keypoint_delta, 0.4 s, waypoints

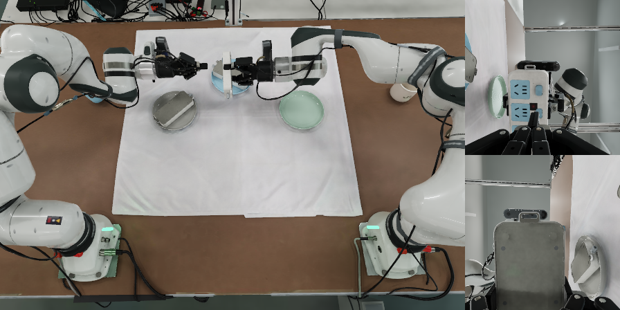R -33 849 650, -100 8 2, 8 100 4, 71. L -113 832 668, 100 0 2, 0 -100 -1, 1. Camera 1033, -1 93 36, 100 1 0

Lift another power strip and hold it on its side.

R501505509505527514493447509 L499496492501506502500497501
